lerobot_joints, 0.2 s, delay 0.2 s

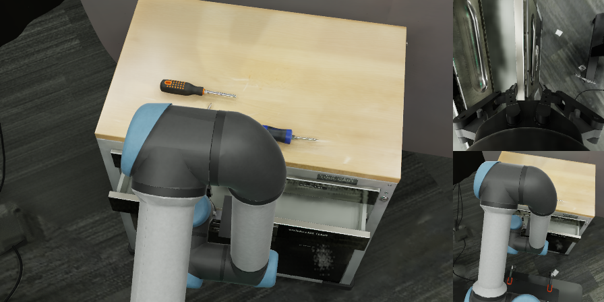R joints -177 -38 133 -207 -91 92, 482 155 -144, 38 1 -93, -93 -2 -38, 48. Camera -178 -24 1294, 51 10 -86, 19 -98 0
{"j1.pos": -177.2, "j2.pos": -37.9, "j3.pos": 132.6, "j4.pos": -206.8, "j5.pos": -90.6, "j6.pos": 91.6, "grip.pos": 57}

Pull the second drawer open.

{"j1.pos": -176.8, "j2.pos": -44.8, "j3.pos": 142.8, "j4.pos": -197.7, "j5.pos": -90.4, "j6.pos": 92.1, "grip.pos": 57}
